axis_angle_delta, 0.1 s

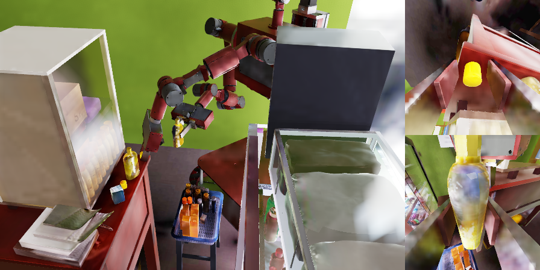R 525 51 790, 87 43 -23, 44 -90 -1, 28. L 686 75 768, 32 -13 -94, 37 93 0, 35. Camera 1019 955 1481, -46 -69 -56, -83 56 0

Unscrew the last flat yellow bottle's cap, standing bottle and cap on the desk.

right position: 0.0 0.0 0.0; rotation: -0.86 -0.47 0.17 0.1; gripper: 0.0
left position: 0.1 0.0 0.2; rotation: -0.19 -0.96 0.23 0.3; gripper: 3.8
